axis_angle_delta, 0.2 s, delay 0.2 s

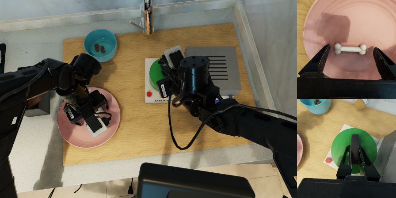R 472 23 127, 66 40 -63, 53 -85 1, 14. L 341 241 37, -12 -11 -99, -67 74 0, 86. Camera 208 44 702, 30 4 -95, 13 -99 0

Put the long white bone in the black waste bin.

right position: 0.5 0.2 -0.9; rotation: -0.15 0.99 0.00 4.3; gripper: 0.0
left position: 0.0 0.0 0.0; rotation: -0.22 -0.97 0.14 0.1; gripper: 8.6
